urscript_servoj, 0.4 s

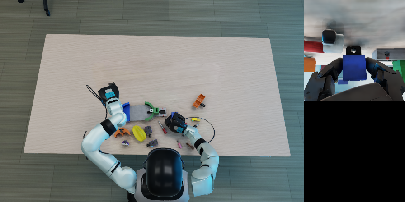R joints -43 -31 66 44 -94 19 -52, 331 -80 29, 77 2 -64, -3 100 0, 36, tips -12 60 127, -12 104 125, -47 42 56. L joints -110 72 -94 -10 -14 71 -17, 351 232 256, -1 0 -100, 98 19 -1, 94, tips 19 25 124, 20 136 130, 46 40 54. Camera 59 57 1200, 30 0 -95, 3 -100 1
servoj([-0.7515, -0.5384, 1.1584, 0.7721, -1.6385, 0.3318, -0.9033]) # right
rq_move(159) # right
set_thumb([-0.012, 0.060, 0.127]) # right
set_index([-0.012, 0.104, 0.125]) # right
set_middle([-0.047, 0.042, 0.056]) # right
servoj([-1.9241, 1.2640, -1.6354, -0.1772, -0.2524, 1.2325, -0.3004]) # left
rq_move(0) # left
set_thumb([0.019, 0.025, 0.124]) # left
set_index([0.020, 0.136, 0.130]) # left
set_middle([0.046, 0.040, 0.054]) # left

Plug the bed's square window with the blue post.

servoj([-0.7514, -0.5379, 1.1548, 0.7695, -1.6325, 0.3221, -0.9053]) # right
rq_move(102) # right
set_thumb([-0.013, 0.054, 0.128]) # right
set_index([-0.013, 0.108, 0.126]) # right
